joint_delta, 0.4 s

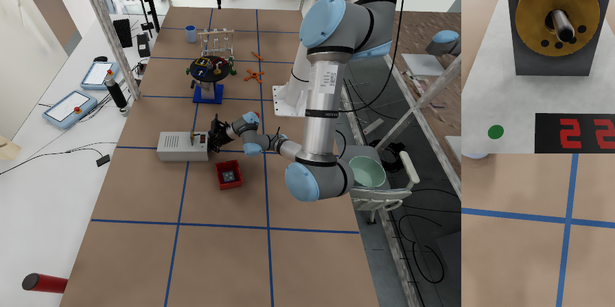R joints 87 -88 93 -95 135 -2, 506 -773 196, -4 2 -100, 10 -100 -3, 87. L joints -27 -93 -97 -137 -65 -73, 509 404 40, 71 3 -71, 4 -100 0, 9. Camera 377 1107 1048, 1 -55 -83, -100 -3 1

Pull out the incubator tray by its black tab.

R500500500500500500499 L529523474509525483491
